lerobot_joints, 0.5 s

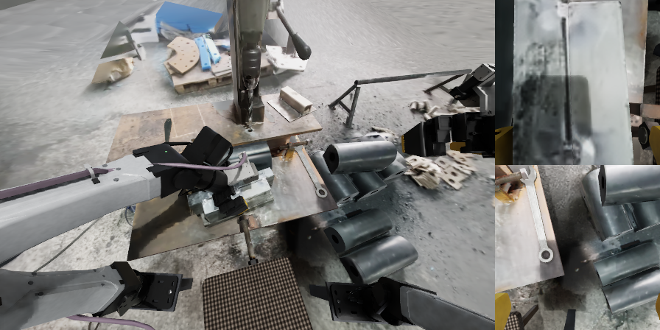R joints -12 76 98 -83 -6 -12, 277 -349 319, 51 2 -86, 3 -100 0, 94. L joints -38 86 59 -35 17 25, 253 53 124, 18 -51 -84, -93 -38 3, 87. Camera 45 16 560, 57 3 -82, 4 -100 0
{"right_j1.pos": -11.7, "right_j2.pos": 76.2, "right_j3.pos": 98.4, "right_j4.pos": -82.9, "right_j5.pos": -6.2, "right_j6.pos": -11.7, "right_grip.pos": 100, "left_j1.pos": -37.9, "left_j2.pos": 85.7, "left_j3.pos": 59.2, "left_j4.pos": -35.3, "left_j5.pos": 17.4, "left_j6.pos": 25.1, "left_grip.pos": 93}

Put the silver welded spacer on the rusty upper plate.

{"right_j1.pos": -11.7, "right_j2.pos": 76.2, "right_j3.pos": 98.4, "right_j4.pos": -82.9, "right_j5.pos": -6.2, "right_j6.pos": -11.7, "right_grip.pos": 100, "left_j1.pos": -36.3, "left_j2.pos": 83.1, "left_j3.pos": 48.8, "left_j4.pos": -28.3, "left_j5.pos": 17.4, "left_j6.pos": 25.7, "left_grip.pos": 93}
